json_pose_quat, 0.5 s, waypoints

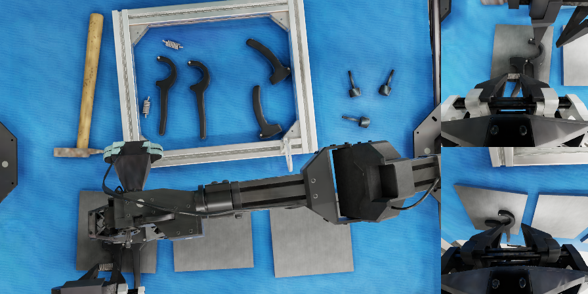R -119 134 57, -25 9 -96, 5 -99 -11, 39. L -199 202 48, 56 9 -82, 5 -100 -7, 24. Camera 1 -3 836, 2 -1 -100, -2 -100 1
{"right": {"position": [-0.119, 0.134, 0.057], "rotation": [0.050, -0.990, -0.032, 0.124], "gripper": 0.039}, "left": {"position": [-0.199, 0.202, 0.048], "rotation": [0.042, -0.954, -0.013, -0.296], "gripper": 0.024}}

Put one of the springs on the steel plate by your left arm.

{"right": {"position": [-0.126, 0.133, 0.030], "rotation": [0.047, -0.990, -0.034, 0.125]}, "left": {"position": [-0.196, 0.201, 0.041], "rotation": [0.074, -0.951, -0.005, -0.299], "gripper": 0.000}}
